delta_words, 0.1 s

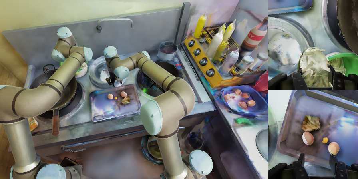R -145 923 683, 0 100 2, -86 1 -51, 54. L -418 872 852, 1 98 18, -99 4 -12, 50. Camera 1085, -2 83 56, 100 2 0

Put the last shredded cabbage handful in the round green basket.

R left 50 down 29 near 18 tipnear 1 ccw 3 open 1 L left 58 down 10 away 53 tipaway 1 cw 2 tipleft 2 close 1
